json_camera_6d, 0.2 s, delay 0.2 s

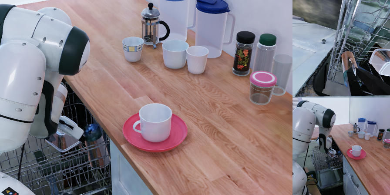R -230 146 1465, 50 52 69, -69 -24 68, 9. Camera 798, 0 -83 -55
{"arm": {"position": [-0.230, 0.146, 1.465], "rotation": [-0.518, 0.821, -0.239, -0.690, -0.237, 0.684], "gripper": 0.009}}

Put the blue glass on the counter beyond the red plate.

{"arm": {"position": [-0.241, 0.132, 1.455], "rotation": [-0.454, 0.876, -0.161, -0.618, -0.179, 0.765], "gripper": 0.000}}
